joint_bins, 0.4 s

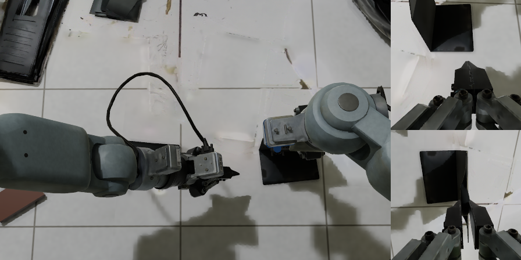R joints -34 48 -30 104 -40 -41 -71, 391 -157 160, 18 2 -98, 97 17 18, 9. L joints 5 -61 101 -78 -56 -16 0, 332 -49 72, 13 -76 -64, -99 -17 0, 0. Camera 102 18 1187, 27 2 -96, 6 -100 0

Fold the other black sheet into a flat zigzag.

100 121 138 140 121 128 136 0 128 128 128 128 128 128 128 0
